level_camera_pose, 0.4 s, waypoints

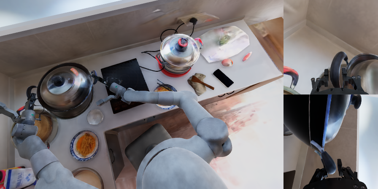R -297 759 367, -86 7 51, -14 -98 -11, 22. L -678 770 235, -46 42 79, 67 -42 61, 30. Camera 931, 0 95 31, 100 0 0
R426690342414507551486402489022 L331692309454542579567458561030

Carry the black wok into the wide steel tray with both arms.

R425691341414504551488402488000 L329695308453540579567458562000
